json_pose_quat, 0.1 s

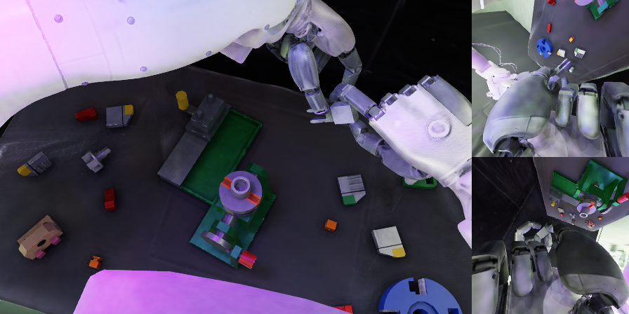R 478 -84 335, 52 48 -70, -54 -45 -71, 22, tips -42 -79 197, -41 -109 199, -21 -75 99, -2 -79 92, 15 -87 82. L 489 -53 330, -40 -23 -88, 88 -35 -31, 22, tips -44 81 196, -43 111 196, -20 75 102, 0 77 96, 19 83 84. Camera 187 3 796, 38 9 -92, 24 -97 0
{"right": {"position": [0.478, -0.084, 0.335], "rotation": [0.356, -0.837, 0.387, -0.149], "gripper": 0.022, "thumb": [-0.042, -0.079, 0.197], "index": [-0.041, -0.109, 0.199], "middle": [-0.021, -0.075, 0.099], "ring": [-0.002, -0.079, 0.092], "little": [0.015, -0.087, 0.082]}, "left": {"position": [0.489, -0.053, 0.330], "rotation": [0.023, -0.787, -0.568, 0.239], "gripper": 0.022, "thumb": [-0.044, 0.081, 0.196], "index": [-0.043, 0.111, 0.196], "middle": [-0.020, 0.075, 0.102], "ring": [0.000, 0.077, 0.096], "little": [0.019, 0.083, 0.084]}}

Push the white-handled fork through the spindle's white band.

{"right": {"position": [0.474, -0.091, 0.330], "rotation": [0.365, -0.831, 0.401, -0.123], "gripper": 0.000, "thumb": [-0.043, -0.078, 0.198], "index": [-0.040, -0.108, 0.198]}, "left": {"position": [0.494, -0.050, 0.342], "rotation": [0.023, -0.788, -0.567, 0.239], "gripper": 0.024, "thumb": [-0.044, 0.082, 0.195], "index": [-0.042, 0.110, 0.196], "ring": [0.000, 0.077, 0.095]}}
